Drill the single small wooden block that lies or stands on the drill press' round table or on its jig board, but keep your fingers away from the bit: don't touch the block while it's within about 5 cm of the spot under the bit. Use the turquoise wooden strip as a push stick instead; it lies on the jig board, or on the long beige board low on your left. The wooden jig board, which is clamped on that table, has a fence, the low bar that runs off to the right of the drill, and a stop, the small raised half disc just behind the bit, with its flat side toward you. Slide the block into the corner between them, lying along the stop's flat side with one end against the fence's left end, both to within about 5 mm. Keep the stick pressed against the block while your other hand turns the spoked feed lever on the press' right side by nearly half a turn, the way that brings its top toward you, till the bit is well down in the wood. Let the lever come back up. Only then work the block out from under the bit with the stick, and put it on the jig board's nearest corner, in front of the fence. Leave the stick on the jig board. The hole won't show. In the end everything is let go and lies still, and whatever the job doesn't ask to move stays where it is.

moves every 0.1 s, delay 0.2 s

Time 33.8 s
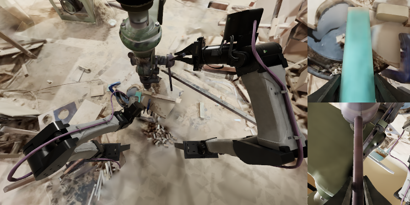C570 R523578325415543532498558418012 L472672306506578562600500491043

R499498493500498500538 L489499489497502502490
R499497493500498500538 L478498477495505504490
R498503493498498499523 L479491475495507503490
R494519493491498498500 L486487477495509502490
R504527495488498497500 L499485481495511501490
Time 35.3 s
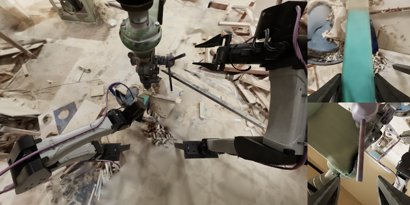C570 R540571321414539533499563422049 L482657296517586548594500467043

R501510502493500500500 L536504516498508498490
R501510502493500500500 L525510512498506499490
R501510502493500500500 L517514508499505499490
R501510502494500500500 L512514504499503499490
R501510502494501500500 L510512503499503499490
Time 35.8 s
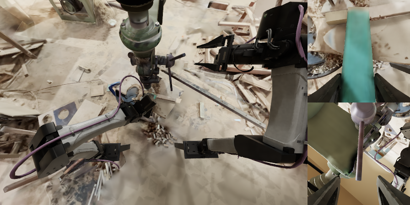C570 R541571321414540532500563422049 L493658301518588544592500461043

R501508502494501500500 L509511501499503499490
R501507501495501500500 L508509500499503499490
R501505501496501500500 L508508500499503499490
R501502500 L508508500499503499490
L507508500499503499490
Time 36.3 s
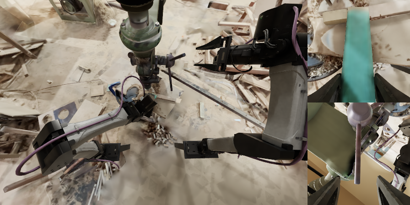C570 R541573321414541531500559419049 L493660301518588544592501460043

L507508500499503499490
L506507499499503499490
L504504499
L502503499
L501502498
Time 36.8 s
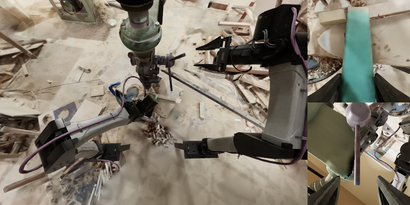C570 R541573321414542530499558418049 L495661302520588543591500459043

L499503498
L498502498
L499502499
hold
hold
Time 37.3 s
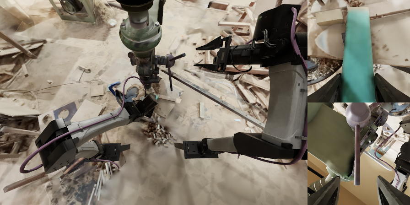C570 R541573321414542530499558418049 L495662302521588543591499458043

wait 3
L499504502
L498508505
L494508505500501499490
L489507505
L484506504
L480505502498499501490
L476503500497498502490
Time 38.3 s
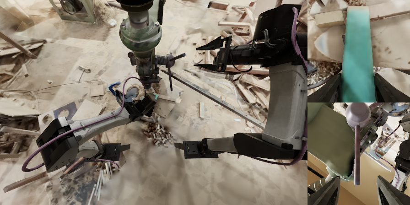C570 R541573321414542531499558418049 L495664304522587544590499457043

L474502499497497502490
L472502500498497502490
L470502502498496503490
L470502504499495503490
L473501503499496502490
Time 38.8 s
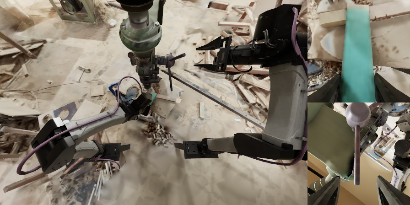C570 R541573321414542531499558418049 L490665305523587543591497458043

L472502504500495502490
L472502504501495501490
L473502503502496501490
L475501504503496500490
L482494506505497498490
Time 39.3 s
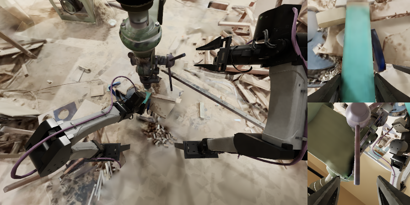C570 R541573321414542531499558418049 L481667307519588543593498462043

L485492507505498498490
L490492503506498498490
L493493500506499498490
L494493494505498498490
L492492489505497499490
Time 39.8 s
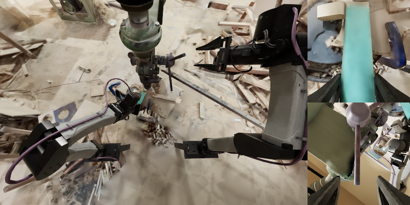C570 R541573321414542531499558418049 L474669306517587545594499465043

L491490484504496500490
L491488479504496500490
L498481478505498498490
L503477477506500496490
L503481485505499497490
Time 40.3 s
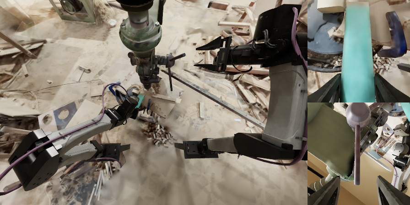C570 R541573321414542531499558418049 L471668300517586548594500466043

L500488493504498498490
L496495499502497500490
L495497500501497500490
L497496500502497500490
L497495500502498500490
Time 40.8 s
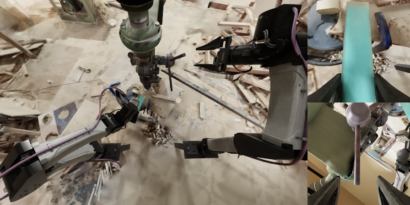C570 R541573321414542531499558418049 L473664296521584551593499464043

L498495501
L499496500
L500498500
hold
hold
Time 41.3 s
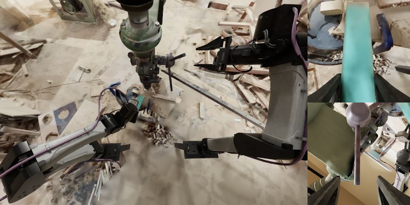C570 R541573321414542531499558418049 L472663296520583552594499466043

hold
L499491499499501500490
L498482499498503501490
L492480515500503501490
L490480532503503500490
L486486556507501499490
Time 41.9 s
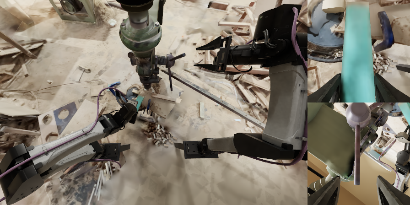C570 R541573321414542531499558418049 L471662295518584551594500466043

L488491570509502498490
L492498583511504496490
L495499591513505494490
L493504590513506492490
L490507588513507491490
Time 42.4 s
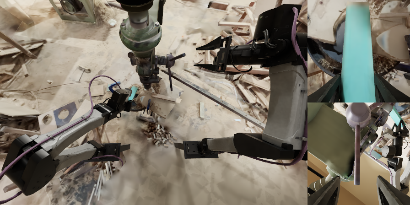C570 R541573321414542531499558418049 L460662315513582555596503472043

L488506581515507491490
L487503576516507491490
L490505561516507492490
L491509551514506493490
L497515532509505495490
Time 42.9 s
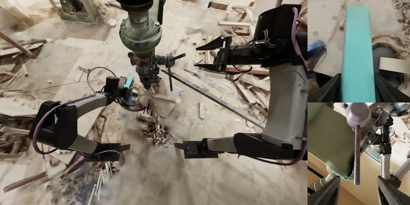C570 R541573321414542531499558418049 L450671342516577562596500474043

L501519518504504497490
L505509513504504497490
L505505510503504498490
L504504508502503498490
L504503507502503498490
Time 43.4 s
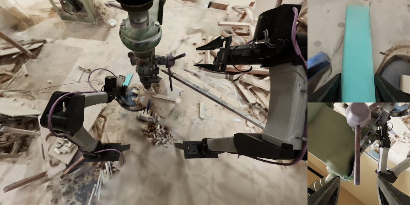C570 R541573321414542531499558418049 L447678349519573566596499473043

L504503507502503498490
L504503507501503498490
L503502506501503498490
L502501503
hold
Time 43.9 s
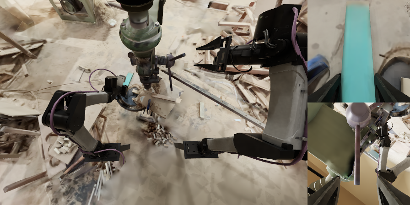C570 R541573321414542531499558418049 L448678350521572566596499472043

hold
hold
hold
hold
L499500500500500500530
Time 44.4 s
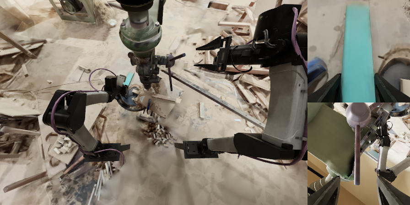C570 R541573321414542531499558418049 L448678350523571566595498470043

L499500500500500501530
L499500500500500501527
hold
hold
hold
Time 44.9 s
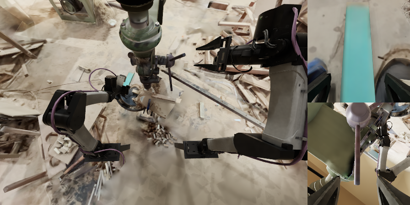C570 R541573321414542531499558418049 L448678351523571566595498469072

hold
L497498491497499501500
L494495482494499501500
L497478476493500500500
L501458474494501498500
L519461467488504494500
L536477460479507492500
L545494460475508492500
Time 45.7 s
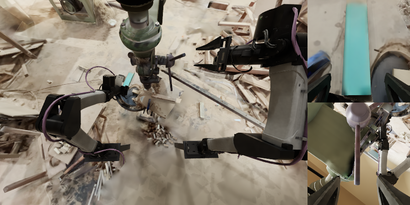C570 R541573321414542531499558418049 L448672346523575562595497469072

L550501460474509492500
L539502469481507495500
L527502479487505497500
L515505485491502498500
L509505488493501499500
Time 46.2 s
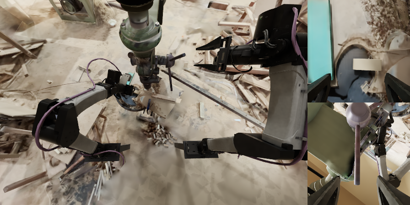C570 R541573321414542531499558418049 L462666338534583544591483462072

L506503491495500499500
L506501494496500498500
L506501495497501498500
L507501495498501498500
L506501495
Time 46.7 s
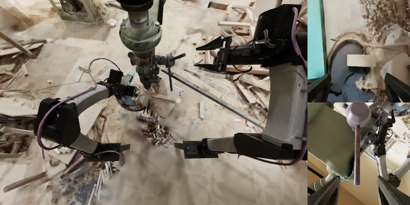C570 R541573321414542531499558418049 L464667336534585540590481462072

L504501496
L501501497
hold
hold
hold
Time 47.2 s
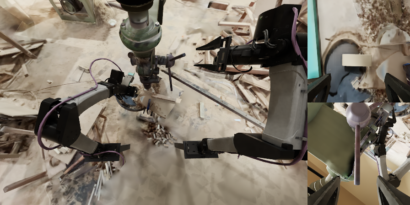C570 R541573321414542531499558418049 L466667335536585538590479461072

hold
hold
hold
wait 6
L504503507502503499515
L508509514504506497515
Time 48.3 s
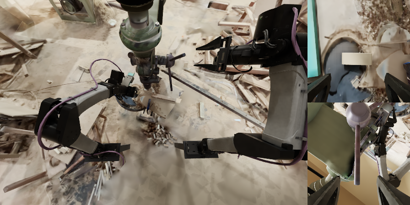C570 R541573321414542531499558419049 L465667334536585538590479461072

L511517516503506497509
L513525516502505498500
L511524516502502499500
L511519517503501499500
L508513514503501499500
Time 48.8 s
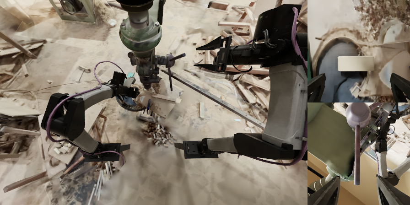C570 R541573321414542531499558419049 L467674336539585535588477459087

L506509511502501500500
L506503509
L505500509
L505499509
L505499509
